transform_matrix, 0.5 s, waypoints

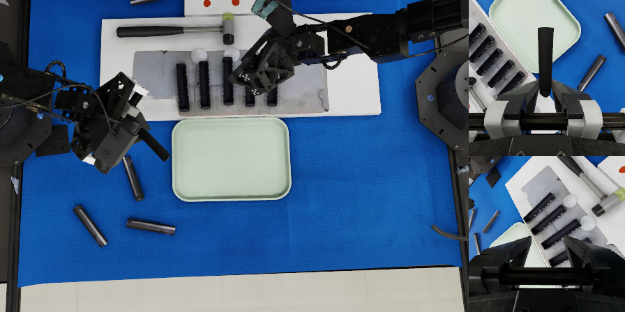R 52 -13 119, 10 73 -68, 77 -48 -41, 50. L -69 169 133, -9 -49 -87, -74 62 -28, 16. Camera -268 10 925, 19 -1 -98, -4 -100 0
right matrix: 0.628 0.773 0.095 0.052 0.485 -0.484 0.728 -0.013 0.609 -0.411 -0.678 0.119; gripper: 0.050
left matrix: -0.672 -0.736 -0.087 -0.069 -0.614 0.619 -0.490 0.169 0.414 -0.276 -0.867 0.133; gripper: 0.016

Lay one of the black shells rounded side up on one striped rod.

right matrix: 0.246 0.969 0.006 0.028 0.291 -0.079 0.953 -0.032 0.925 -0.233 -0.302 0.168
left matrix: -0.357 -0.929 -0.094 -0.035 -0.495 0.274 -0.824 0.090 0.792 -0.248 -0.558 0.128; gripper: 0.000
